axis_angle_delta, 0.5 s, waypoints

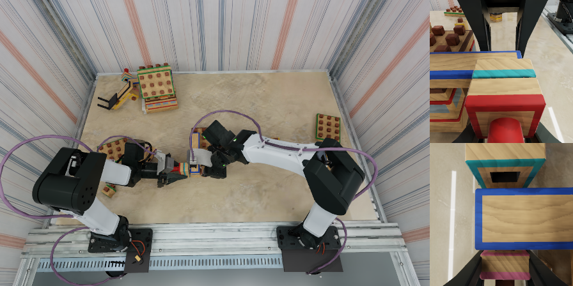R 215 30 71, 0 50 -87, 100 0 0, 31. L 214 103 64, 2 -97 -25, -100 -2 0, 31. Camera -113 -6 845, 49 0 -87, -2 -100 -1

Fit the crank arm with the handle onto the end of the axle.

right position: 0.1 2.6 2.0; rotation: 0.88 -0.34 0.34 5.6; gripper: 0.0
left position: -0.4 -1.2 0.9; rotation: -0.56 -0.39 -0.73 4.1; gripper: 0.0
